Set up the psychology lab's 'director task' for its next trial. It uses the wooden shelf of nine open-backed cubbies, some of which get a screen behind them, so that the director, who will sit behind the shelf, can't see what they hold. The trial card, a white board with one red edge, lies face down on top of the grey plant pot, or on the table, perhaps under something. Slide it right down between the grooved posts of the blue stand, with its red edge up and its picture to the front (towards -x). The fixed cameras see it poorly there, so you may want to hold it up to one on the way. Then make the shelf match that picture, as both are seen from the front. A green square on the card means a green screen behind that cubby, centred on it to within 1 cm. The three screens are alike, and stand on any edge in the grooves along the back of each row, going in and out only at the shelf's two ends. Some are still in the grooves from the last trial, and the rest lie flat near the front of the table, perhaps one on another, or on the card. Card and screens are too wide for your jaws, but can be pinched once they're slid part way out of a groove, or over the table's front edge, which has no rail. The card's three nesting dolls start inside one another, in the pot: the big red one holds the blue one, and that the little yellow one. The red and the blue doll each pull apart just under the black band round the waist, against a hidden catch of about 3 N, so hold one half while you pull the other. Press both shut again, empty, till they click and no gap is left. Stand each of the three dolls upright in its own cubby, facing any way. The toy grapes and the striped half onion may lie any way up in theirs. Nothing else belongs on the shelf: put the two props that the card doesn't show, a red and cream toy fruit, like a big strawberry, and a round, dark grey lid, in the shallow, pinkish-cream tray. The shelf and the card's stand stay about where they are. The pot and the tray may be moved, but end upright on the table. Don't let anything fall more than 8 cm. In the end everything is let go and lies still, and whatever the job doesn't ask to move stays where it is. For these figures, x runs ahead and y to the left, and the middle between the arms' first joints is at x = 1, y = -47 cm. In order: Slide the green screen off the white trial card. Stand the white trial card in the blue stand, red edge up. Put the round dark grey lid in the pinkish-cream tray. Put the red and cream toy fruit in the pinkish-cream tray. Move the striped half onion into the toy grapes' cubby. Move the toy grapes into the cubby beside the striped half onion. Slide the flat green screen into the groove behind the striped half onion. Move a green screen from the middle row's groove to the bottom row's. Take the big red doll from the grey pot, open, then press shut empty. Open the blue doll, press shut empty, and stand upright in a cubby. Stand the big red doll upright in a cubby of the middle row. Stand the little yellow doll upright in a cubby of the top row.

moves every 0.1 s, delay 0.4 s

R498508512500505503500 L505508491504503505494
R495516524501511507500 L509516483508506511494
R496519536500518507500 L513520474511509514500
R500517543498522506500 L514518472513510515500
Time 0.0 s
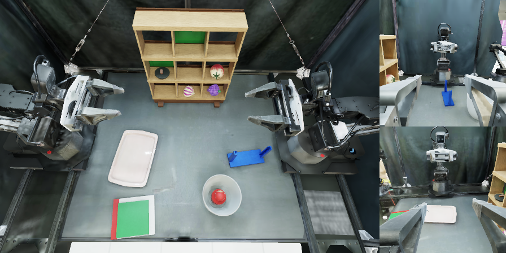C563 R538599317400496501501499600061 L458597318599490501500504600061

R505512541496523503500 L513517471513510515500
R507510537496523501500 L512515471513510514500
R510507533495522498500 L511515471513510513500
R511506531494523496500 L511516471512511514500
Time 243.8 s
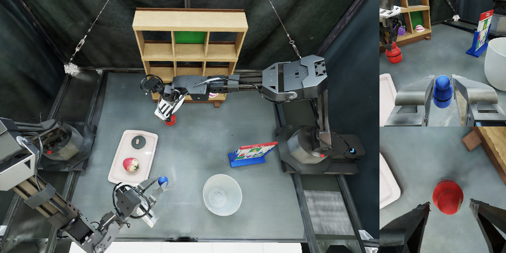C563 R482666349479597514555500583053 L481653281564525572425500566022

hold
hold
hold
hold
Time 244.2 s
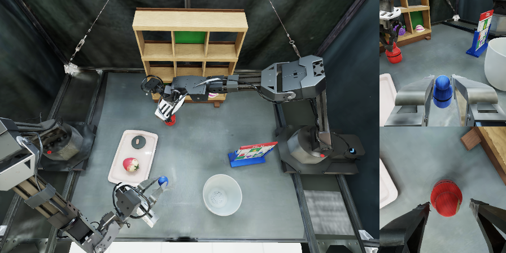C563 R482667350480597514555500583053 L481653281564525572425500566022

R500486500
R500472500
R501464495504504502500
R501458491508508505500
R501464484513510508508
R503476475516510508508
R503490471518510509505
R504496473519509509500
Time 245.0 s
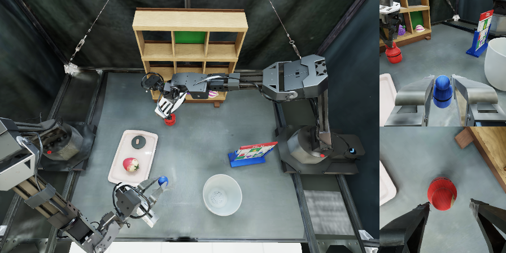C563 R483662351482597517559497581053 L481653281564525572425500566022

R503501477518508511500
R503505480518507511500
R502507484518507512500
R501509487518507513500
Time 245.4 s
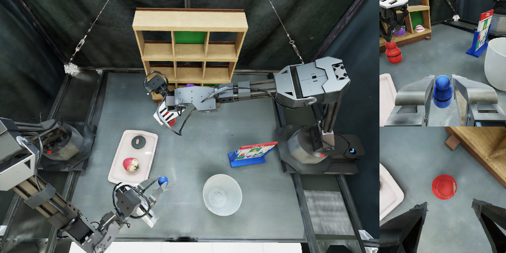C563 R485657344478590538572489569060 L481653281564525572425500566022

R501515491518506513500
R502518495518506512500
R503518498517505511500
R503515499515504510500
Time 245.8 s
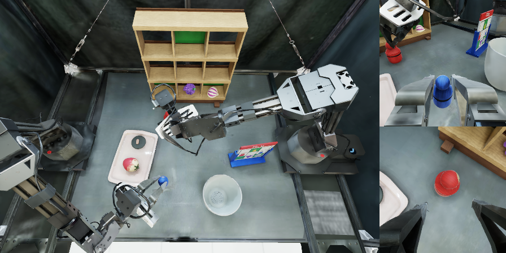C563 R485659339471576559582488556060 L481653281564525572425500566022

R503512500513503508500
R503509499510502506500
R504509498509501505500
R504509497508500505500
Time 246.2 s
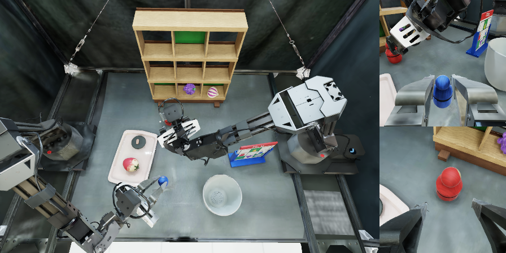C563 R485664338466558574589494545060 L481653281564525572425500566022

R504510497508500504500
R504509497508500504500
R504507497506500503500
R503504496504499501500
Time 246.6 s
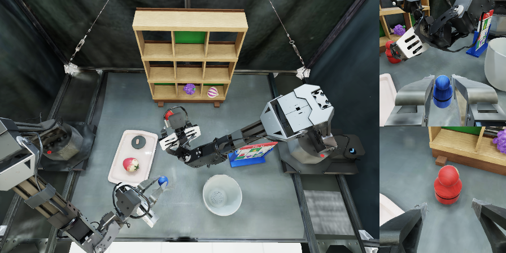C563 R485667339464546581591498541060 L481653281564525572425500566022

R503501496
R503501497
R503501496
R503501496
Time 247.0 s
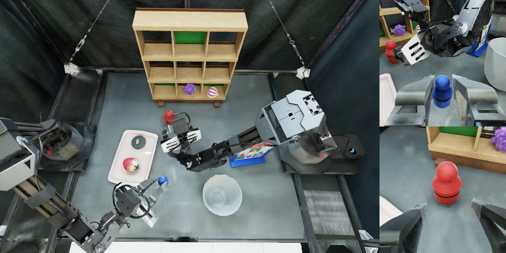C563 R486669339463539584592501540060 L481653281564525572425500566022

R503501497
R501501498
hold
hold
